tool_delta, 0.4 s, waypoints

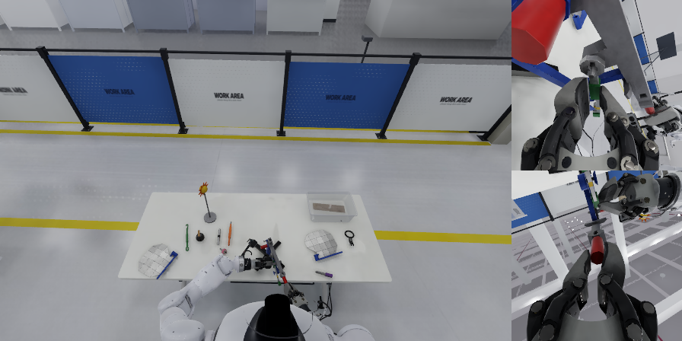R 154 1168 394, -39 23 89, -91 -26 -33, 18. L 86 1213 524, 98 17 13, 21 -86 -46, 12. Camera 1323, 0 71 70, 100 0 0

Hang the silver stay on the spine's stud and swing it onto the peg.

R500500499499500501489 L499496499503500512488
